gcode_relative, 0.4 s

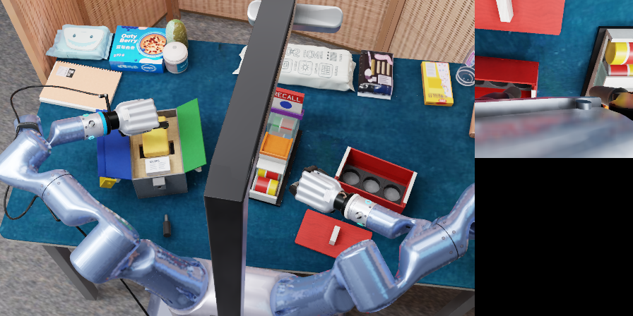R 318 -149 155, 42 -6 -91, 15 99 0, 75, tips -23 59 137, -29 153 136, -29 83 76, -47 87 73, -63 88 64. L 430 307 152, 10 -3 -99, 35 -93 6, 77, tips 33 62 138, 38 156 134, 36 85 76, 53 87 71, 71 91 66. Camera -339 -48 1463, 48 7 -87, 15 -99 0

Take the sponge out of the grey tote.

T1 G91 G1 X0.0 Y0.0 Z0.0 A0.0 B0.0 C0.0 S81.9
T2 G91 G1 X6.4 Y-7.1 Z-7.4 A2.5 B-1.1 C-2.6 S83.0
